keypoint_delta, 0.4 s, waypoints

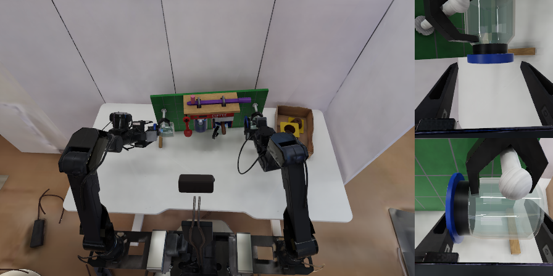R 214 889 687, -8 25 96, 100 0 8, 80. L -248 861 626, 46 61 64, 5 71 -71, 78. Camera 992, 0 82 57, 100 0 0

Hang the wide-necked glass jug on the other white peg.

R500500500486502499519500500 L500500500500503497500498504
